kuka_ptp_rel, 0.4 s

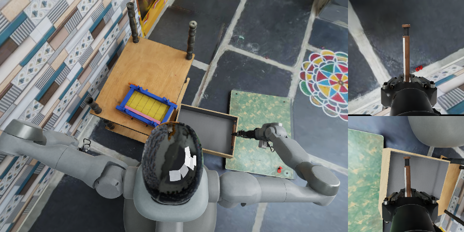R joints 10 6 -77 90 -78 39 20, 367 -372 247, 17 52 -84, -3 85 52, 18. L joints 98 22 10 -103 24 1 20, 131 611 199, -7 23 -97, -75 63 20, 18. Camera -41 0 1533, 36 2 -93, 9 -100 2

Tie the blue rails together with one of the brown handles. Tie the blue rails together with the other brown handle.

R: PTP_REL {A1 0.89, A2 1.41, A3 0.98, A4 1.45, A5 1.17, A6 0.26, A7 1.93}
R: GRIP(0.0)
L: PTP_REL {A1 0.06, A2 6.22, A3 -3.52, A4 -4.60, A5 -0.48, A6 -1.62, A7 3.28}
L: GRIP(0.0)
